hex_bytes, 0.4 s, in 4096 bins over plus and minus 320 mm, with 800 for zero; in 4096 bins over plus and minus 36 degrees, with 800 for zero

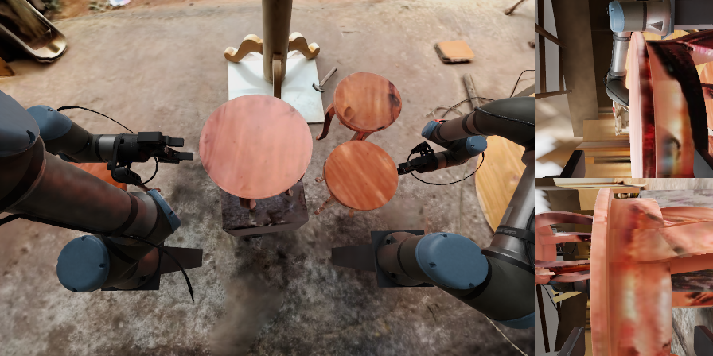R 553 1020 350, -98 1 -19, 1 100 0, 87. L -204 609 264, 100 2 -3, -2 100 0, 87. Camera 1428, 0 96 29, 100 0 0

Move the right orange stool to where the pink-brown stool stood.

7FD7FB85D80080080000A800800800800800800000
